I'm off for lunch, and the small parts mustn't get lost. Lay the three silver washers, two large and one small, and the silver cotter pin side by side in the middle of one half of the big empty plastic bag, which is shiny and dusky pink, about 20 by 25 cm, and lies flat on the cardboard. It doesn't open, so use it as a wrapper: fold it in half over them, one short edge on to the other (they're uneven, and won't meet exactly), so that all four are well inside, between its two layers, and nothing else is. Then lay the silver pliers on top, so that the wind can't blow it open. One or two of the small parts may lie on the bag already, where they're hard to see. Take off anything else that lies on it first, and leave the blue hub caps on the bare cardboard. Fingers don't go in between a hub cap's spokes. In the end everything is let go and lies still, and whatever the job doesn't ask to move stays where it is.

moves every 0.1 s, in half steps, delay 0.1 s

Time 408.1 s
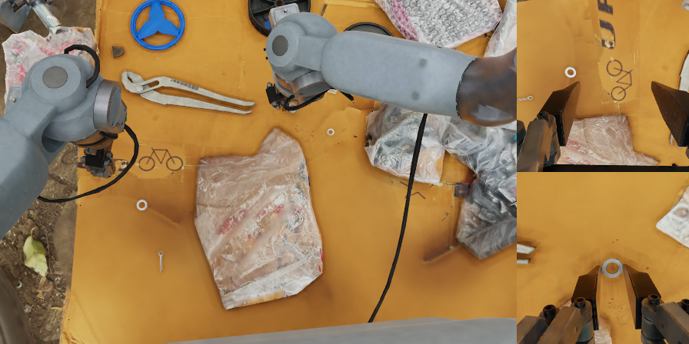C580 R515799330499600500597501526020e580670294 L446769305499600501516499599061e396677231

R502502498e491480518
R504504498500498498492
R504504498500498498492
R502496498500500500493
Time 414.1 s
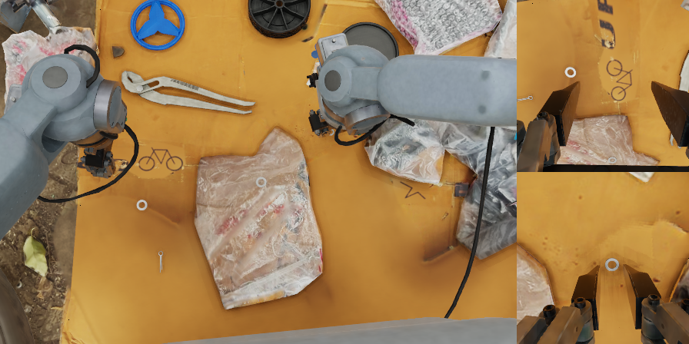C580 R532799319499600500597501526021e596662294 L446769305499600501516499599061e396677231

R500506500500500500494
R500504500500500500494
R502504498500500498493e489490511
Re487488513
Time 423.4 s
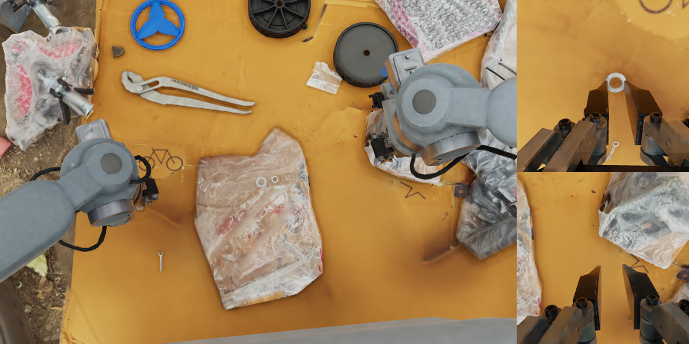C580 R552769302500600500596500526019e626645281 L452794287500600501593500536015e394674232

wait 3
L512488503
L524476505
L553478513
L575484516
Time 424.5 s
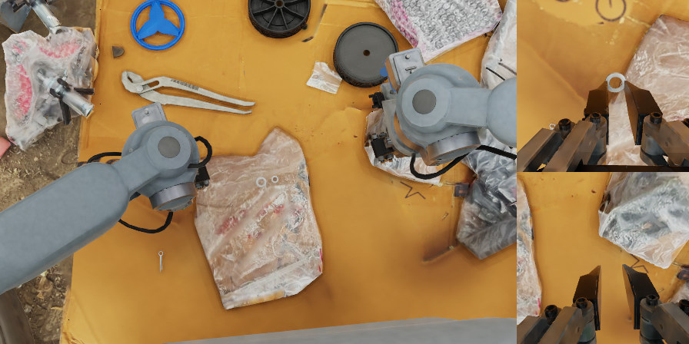C580 R552769302500600500596500526019e626645281 L474789292500600501593499536015e406683240

L595510519e577540530
L581516518e573534526
L553528511
L534536508
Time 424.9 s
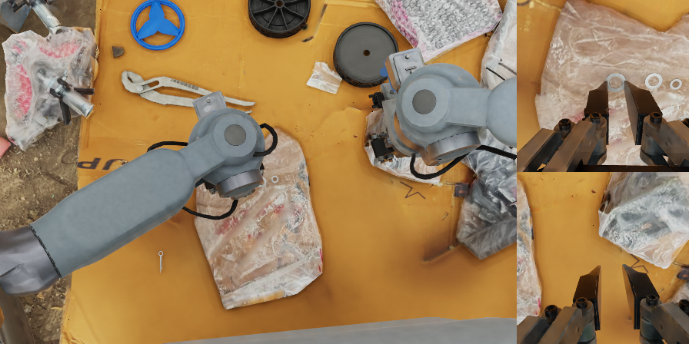C580 R552769302500600500596500526019e626645281 L493791296501600501593499536015e420690246

L512532503
L504522500
L498512498500502500514
L500506498500502500511
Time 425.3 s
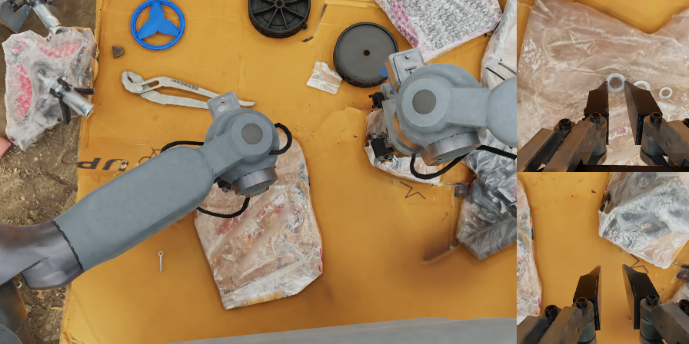C580 R552769302500600500596500526019e626645281 L496796297500600501593499536016e425692248

L500502498500502500507e497494510
Le497494510
hold
L500502496
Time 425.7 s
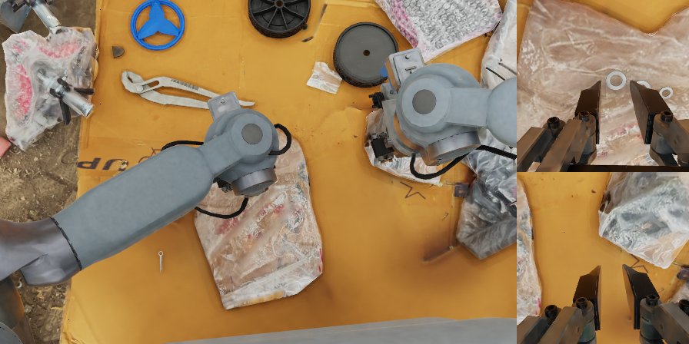C580 R552769302500600500596500526019e626645281 L496796297501600501593499536025e424691249

L500502496
hold
hold
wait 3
L498488498500498500490
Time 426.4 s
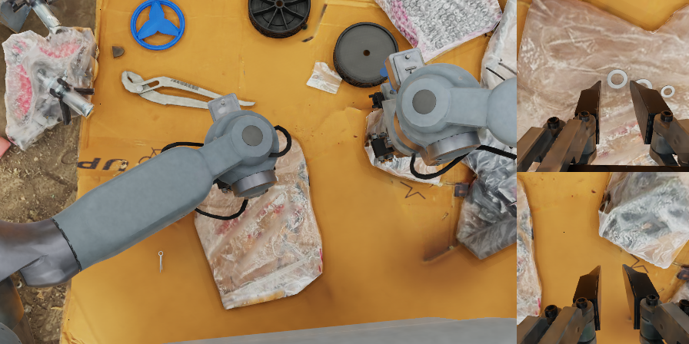C580 R552769302500600500596500526019e626645281 L496796296501600501594499535025e424691248

L494476496500498500490
L477470481500506500493
L462468468500510500500
L441478443498518500500
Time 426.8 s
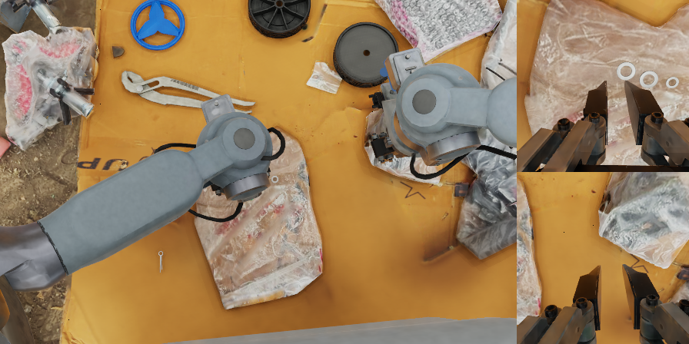C580 R552769302500600500596500526019e626645281 L493792294500600502594499534016e419689247

L430488426498524500500
L420496420500524500500
L424498418500524500500
L426500420498524500500
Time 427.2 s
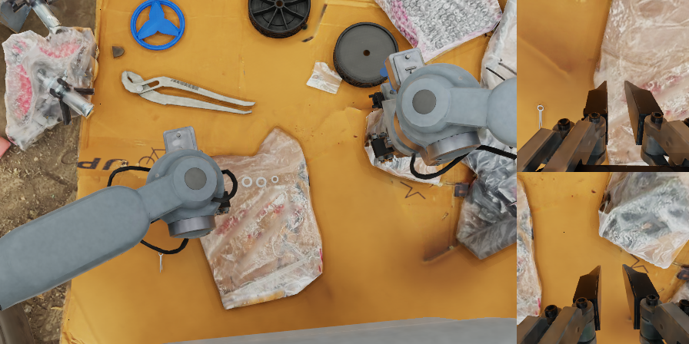C580 R552769302500600500596500526019e626645281 L477790281500600502598500519016e404681238

L428502424498526500500
L439510439498520500500
L453516447498514500500
L474518469500508500500
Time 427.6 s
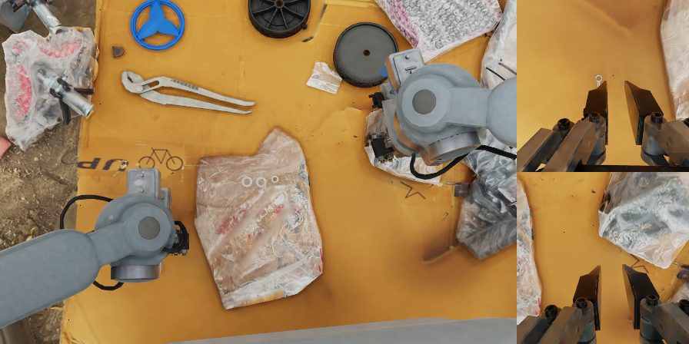C580 R552769302500600500596500526019e626645281 L464791269500600501600500505016e393673231

L487520479
L496514492
L496506496
hold
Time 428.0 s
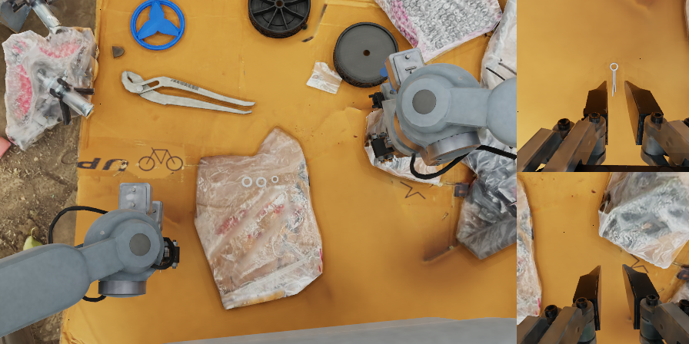C580 R552769302500600500596500526019e626645281 L461794264501600501600499501016e391671229

hold
L500510498
L498518496500498500500
L498524494498496500500
L496524494498494500500
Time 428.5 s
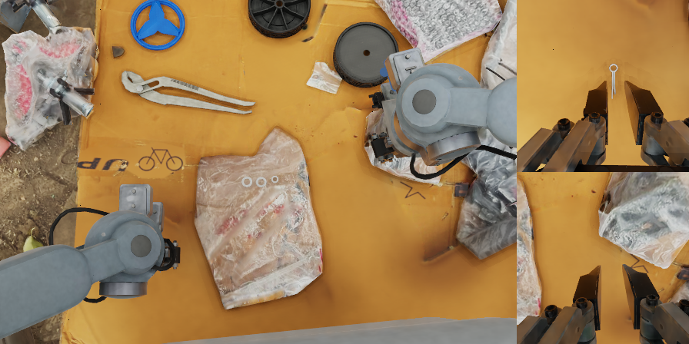C580 R552769302500600500596500526019e626645281 L461796264501600501600499502016e392672229

L498518496
L498512496
L500508500
L500508500
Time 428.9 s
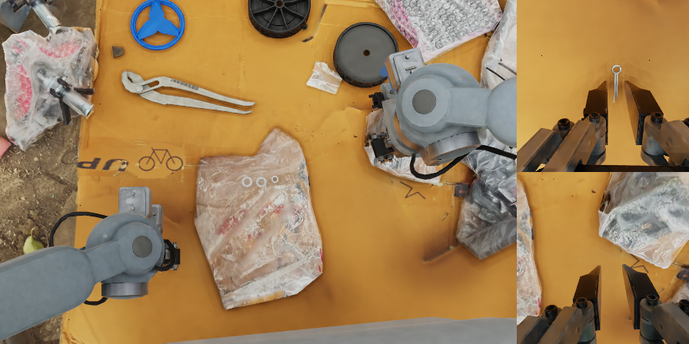C580 R552769302500600500596500526019e626645281 L460799263501600500600499504016e393673229

L500506500500498502494
L500504500500498502494
L498504498500500500495
L494504498
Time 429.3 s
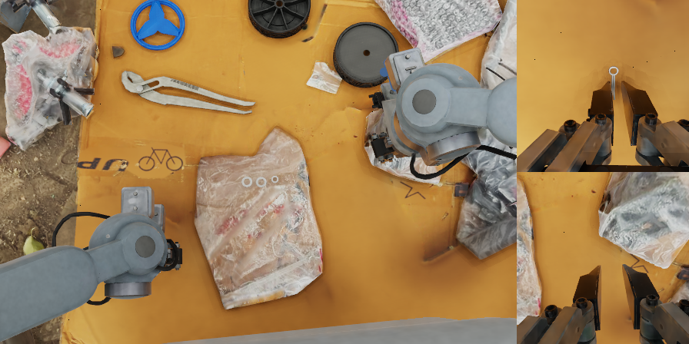C580 R552769302500600500596500526019e626645281 L461799264501600501600499505009e393674229

L494504500
L492504500
L492504500500500502493
L492504500500500502494
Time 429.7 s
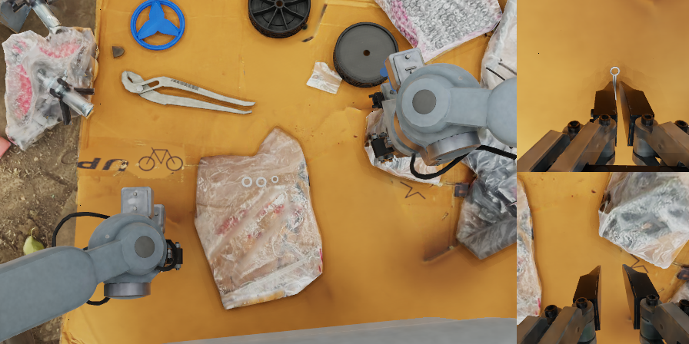C580 R552769302500600500596500526019e626645281 L461799264502600501600498505005e393674229

L494496498
L494488498
L498474500
L508462500
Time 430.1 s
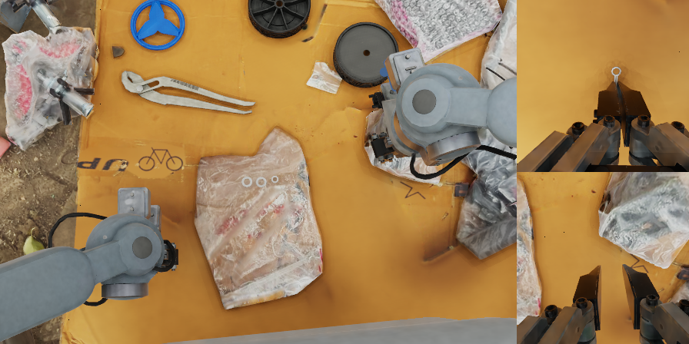C580 R552769302500600500596500526019e626645281 L459798263499600500600501505003e392673228

L510472507
L510486509
L508494504
L508494504
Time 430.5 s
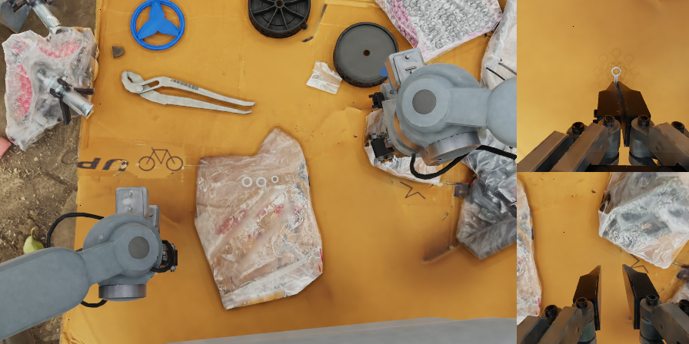C580 R552769302500600500596500526019e626645281 L460795263500600500600500505003e391671228

L508494506
L504496504
L502498502
hold
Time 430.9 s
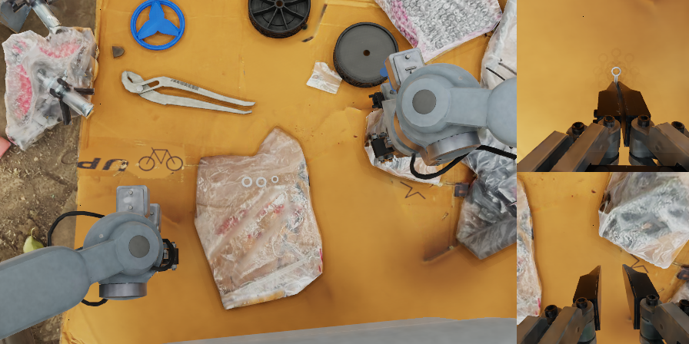C580 R552769302500600500596500526019e626645281 L460794263500600501600500505003e391671228

hold
L510488509
L517476517500498500498
L536476540502496500498
L551482553502496498498
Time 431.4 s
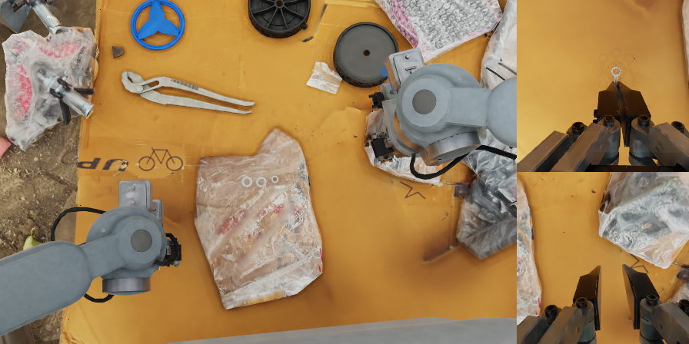C580 R552769302500600500596500526019e626645281 L462792265500600500600500506003e392672230

L566492572502494498498
L568498582
L573500588500496500498
L569502588500494502498
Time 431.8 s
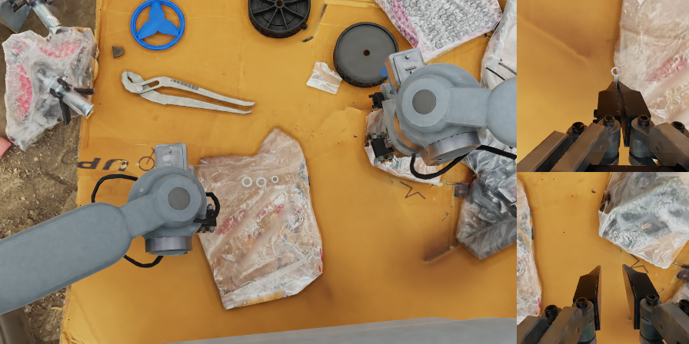C580 R552769302500600500596500526019e626645281 L476790279501600500600499509003e402680238

L560510579502494502498
L553516567502494500498
L532526544
L520534531500496502498
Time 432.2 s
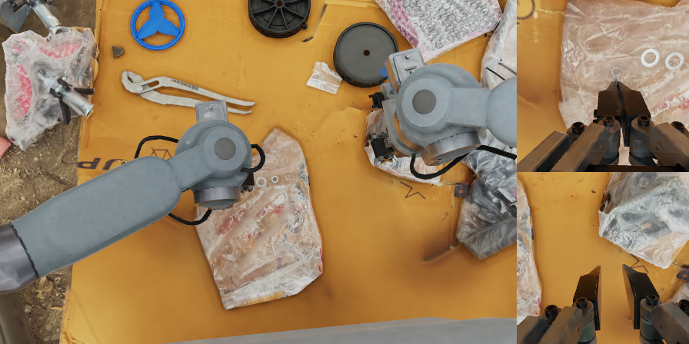C580 R552769302500600500596500526019e626645281 L489791293501600501599498512003e415686248

L505530514
L500522506e509498517
L498512502500500502514e501492516
L500504500500500502509
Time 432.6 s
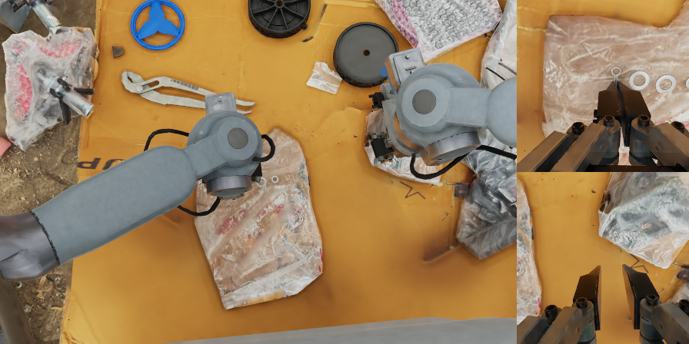C580 R552769302500600500596500526019e626645281 L491796296501600501599499514004e419687251

L500500498500500500506
hold
hold
hold
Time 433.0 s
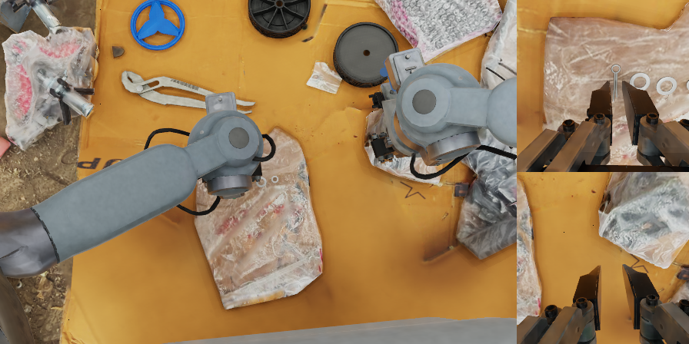C580 R552769302500600500596500526019e626645281 L491796296500600501599499514011e419686252

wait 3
L500492498
L500484498
L505474486500516500500
L509468476500530500500
L517474453500552500519
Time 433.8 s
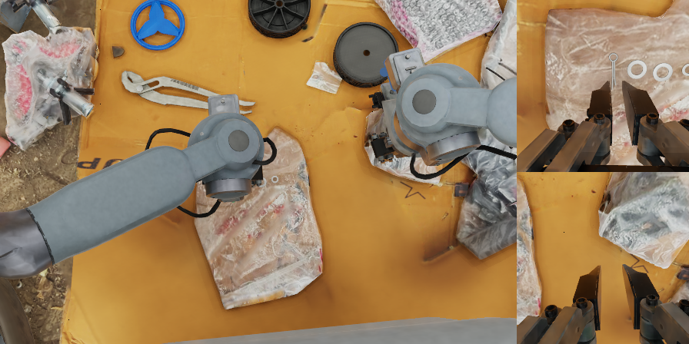C580 R552769302500600500596500526019e626645281 L491793295501600501599499510011e418686252

L521482439500566500519e484470531
L526490427500572500513e490468542
L522492431502572500500
L522496427500572500500
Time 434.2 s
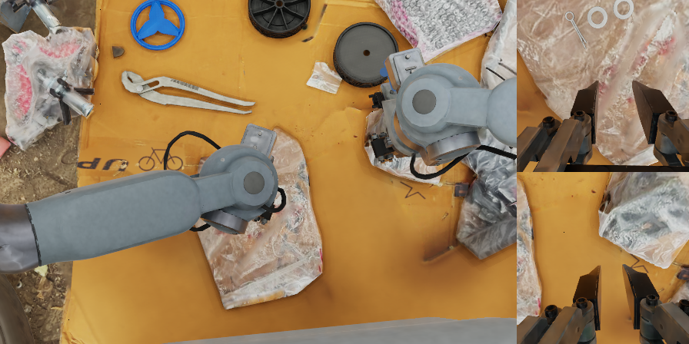C580 R552769302500600500596500526019e626645281 L496790281501600501592499461029e415680259

L524498427500572500500e522458573
L526496429500572500500e544438607
L517496435502574502500
L513500437502574502500
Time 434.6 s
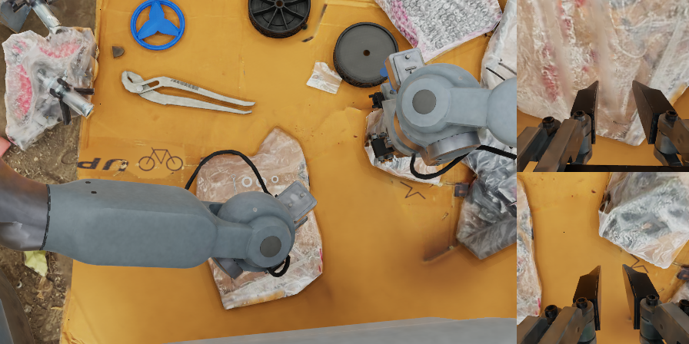C580 R552769302500600500596500526019e626645281 L502789266502600499561498421029e421672272

L516502433502574502500e597444589
L509506450502558502500e591458567
L504510462502544502500
L501512480502522502500
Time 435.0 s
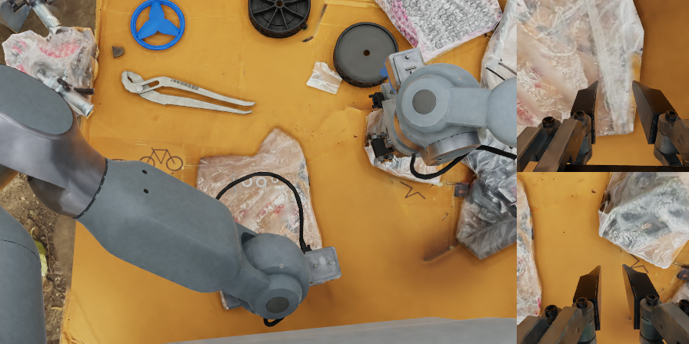C580 R552769302500600500596500526019e626645281 L506790254502600499520499402029e437663287

L501512488500506502500e541490516
L498510498e531488516
L498504506
L498502506
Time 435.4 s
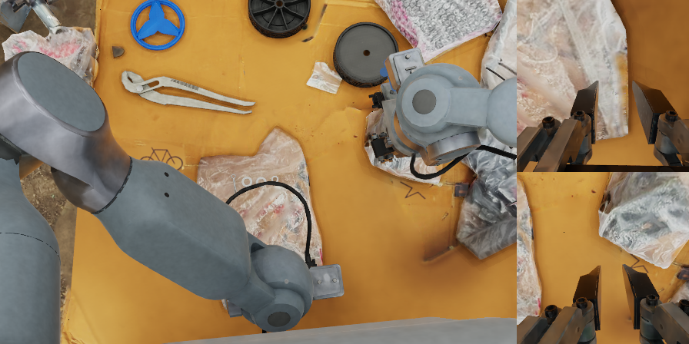C580 R552769302500600500596500526019e626645281 L506791251501600499514499401029e443662289

hold
hold
L502508502
L502516502
L502522500
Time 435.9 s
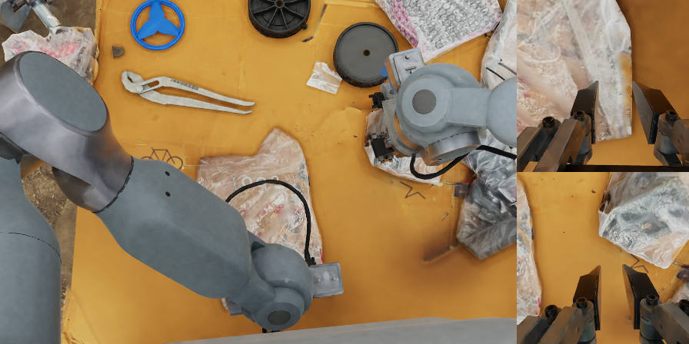C580 R552769302500600500596500526019e626645281 L506792252501600499514499401029e444662289

L500524498e524504503
L500520498e524500505
L498512502
L498506504502500500488
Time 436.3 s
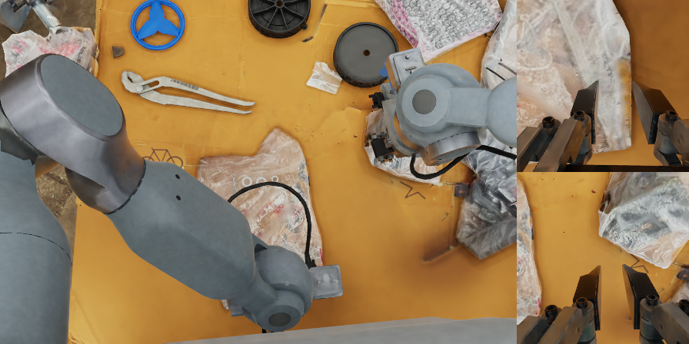C580 R552769302500600500596500526019e626645281 L507796251501600499514499401029e447663289

L500504502500500500488
L500502500500500500482
L500502500500500500488
L500502500500500500486
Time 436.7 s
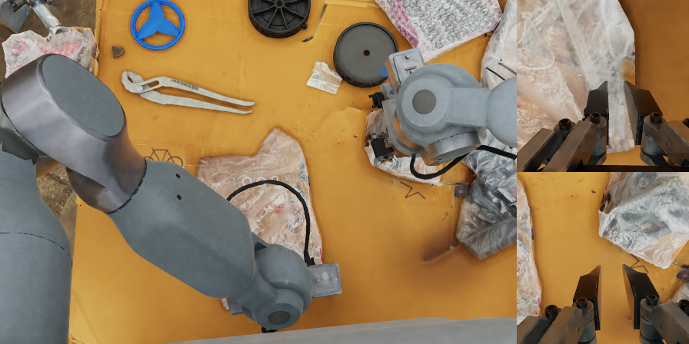C580 R552769302500600500596500526019e626645281 L506797252501600499514499401013e448663289

L500502500500500500490
L500500498500500500491
L500500498500500500491
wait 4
L499482510
L499464518
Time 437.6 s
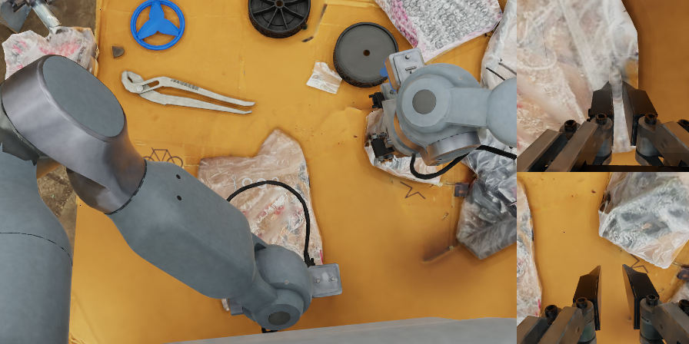C580 R552769302500600500596500526019e626645281 L506797251501600499514499401010e447662290

L498444536
L498436542
L497430550
L495424554e494412534
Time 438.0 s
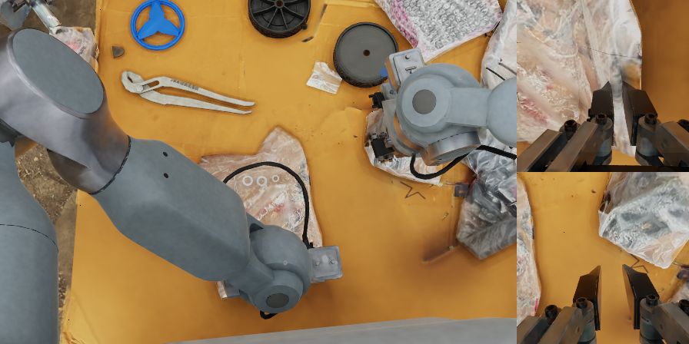C580 R552769302500600500596500526019e626645281 L505786258500600499514499401010e444653294

L495424564e500400534
L492424574
L490438578
L490448582
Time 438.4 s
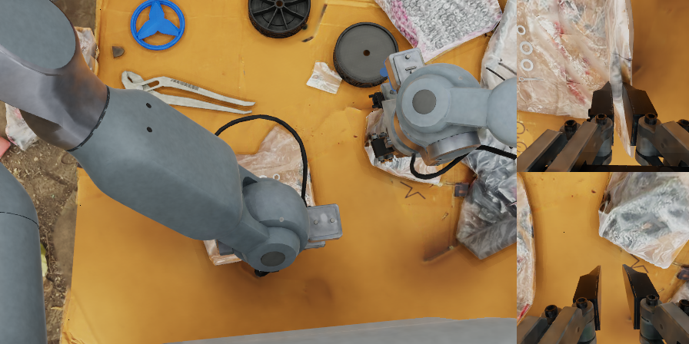C580 R552769302500600500596500526019e626645281 L503772270501600499514498401010e442636299

L489472586e513426513
L489492590e525440511
L485518591
L483534587
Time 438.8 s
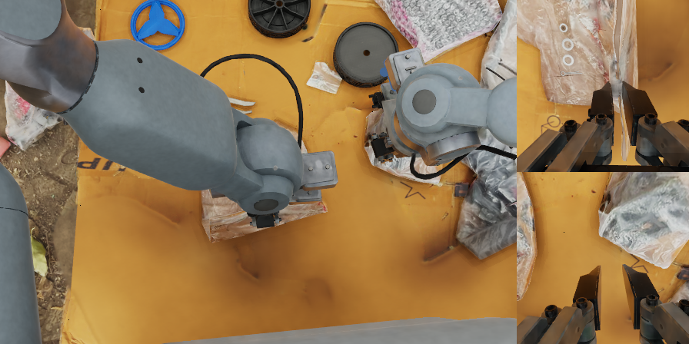C580 R552769302500600500596500526019e626645281 L502768285501600498514498401010e443625301

L486548579
L486558573
L488564569
L486566567
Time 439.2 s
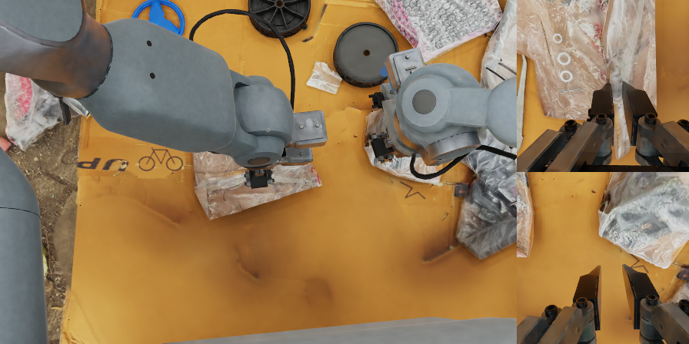C580 R552769302500600500596500526019e626645281 L500777299501600498514498401010e446628301

L487564563
L487560557
L492550546e501550488
L492540540e495548488
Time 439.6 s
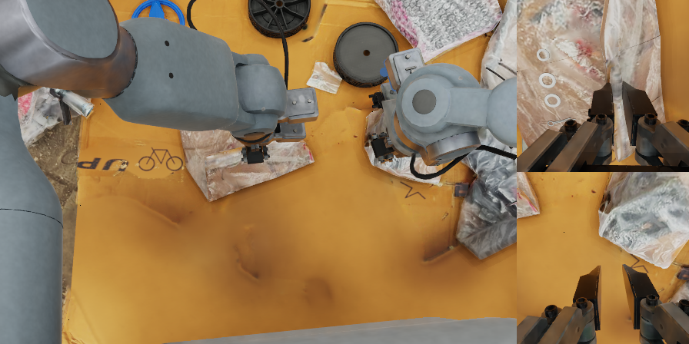C580 R552769302500600500596500526019e626645281 L499789310501600498514498401009e451637300

L491532528
L491524524
L493514518504500500522
L493504514504500500522
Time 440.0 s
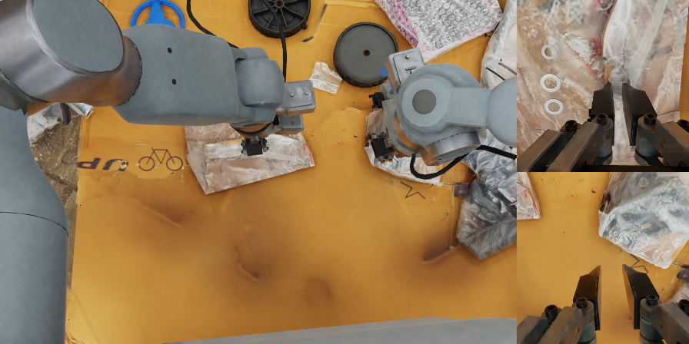C580 R552769302500600500596500526019e626645281 L498794313501600498514498401009e451643299

L494500508502500502517
L498500504500500500505e490506497
Le490506497
hold
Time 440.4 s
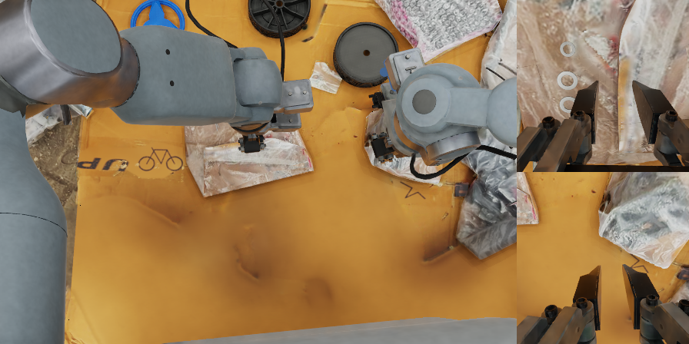C580 R552769302500600500596500526019e626645281 L497795315501600500514500401029e450644298

hold
hold
hold
hold
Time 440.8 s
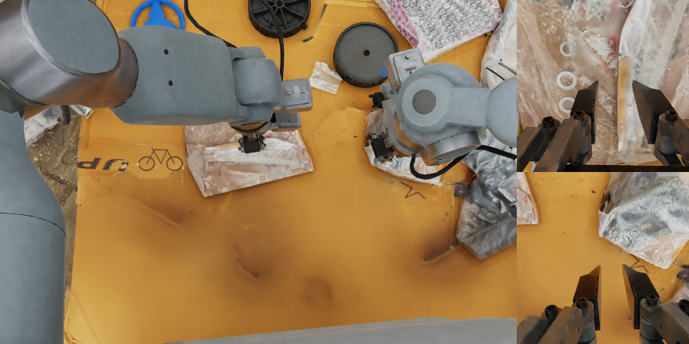C580 R552769302500600500596500526019e626645281 L497795315501600500514499401029e450644298

hold
hold
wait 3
L500488500
L500474500
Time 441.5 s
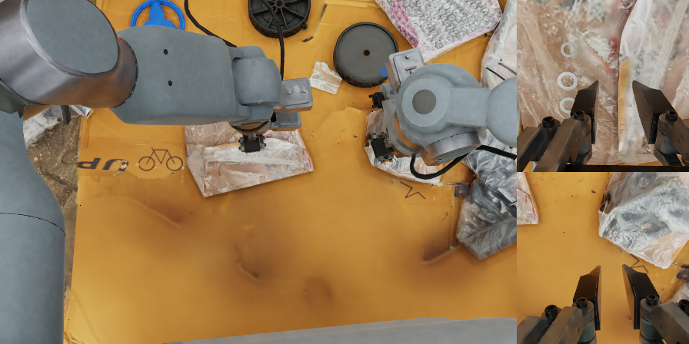C580 R552769302500600500596500526019e626646281 L497795315501600499514499401029e448643298

R488504501500516502511 L489458489503500486500
R476506505498532502511 L477448479505498472500
R456514508496550502507 L443468447508496456471
R441518511496564504500 L430488422511494443470e310502420
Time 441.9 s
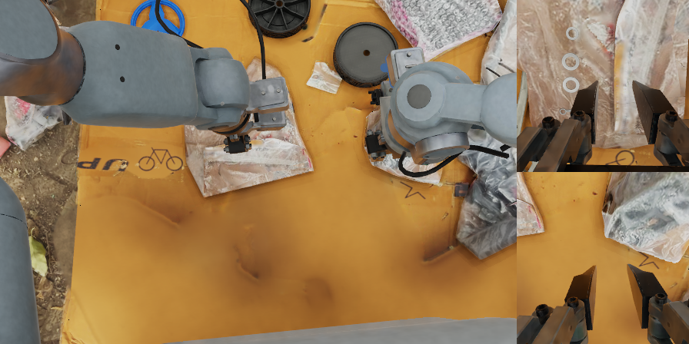C580 R548770303499600499600501509028e624648282 L494787313516599504515501401024e434638296

R421526512494568504500 L403506399507492440482e316526390
R409530515494570504500 L413508399505492438500
R401532517494570504500 L422510420507492438500
R405532515494570504500e435596479 L431516440509492440500
